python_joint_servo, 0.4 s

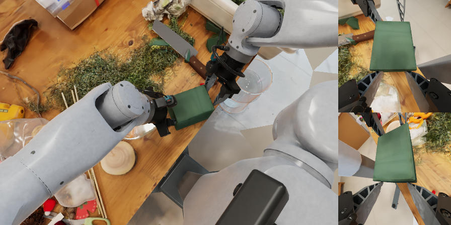R joints -7 20 -22 -124 46 32 59, 176 -248 109, -6 62 -78, 77 -48 -43, 53. L joints -14 -79 33 -103 -67 20 -31, 243 -130 105, -25 -42 -87, -86 51 0, 49. Camera 151 -3 765, 14 -19 -97, -78 -62 1
right.servo_j([-0.115, 0.350, -0.376, -2.168, 0.805, 0.567, 1.032])
right.gripper.move(0.053)
left.servo_j([-0.244, -1.385, 0.569, -1.805, -1.165, 0.353, -0.539])
left.gripper.move(0.049)

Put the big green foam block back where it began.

right.servo_j([-0.119, 0.338, -0.396, -2.160, 0.807, 0.550, 1.018])
left.servo_j([-0.234, -1.400, 0.584, -1.794, -1.163, 0.332, -0.529])
